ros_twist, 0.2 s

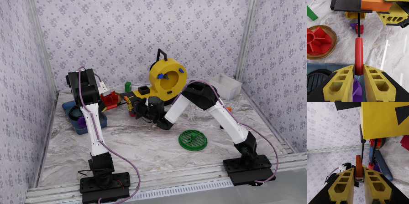R 403 169 128, 78 63 3, -4 10 -99, 14. L 407 296 98, 16 -59 -79, -94 -33 5, 17. Camera -735 226 941, 80 -13 -58, -16 -99 0

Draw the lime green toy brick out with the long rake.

right_twist: {linear: {x: 0.000, y: 0.000, z: 0.000}, angular: {x: 0.00, y: 0.00, z: 0.00}}
right_gripper: {position: 0.000}
left_twist: {linear: {x: 0.015, y: -0.020, z: -0.013}, angular: {x: -0.02, y: -0.02, z: -0.03}}
left_gripper: {position: 0.000}
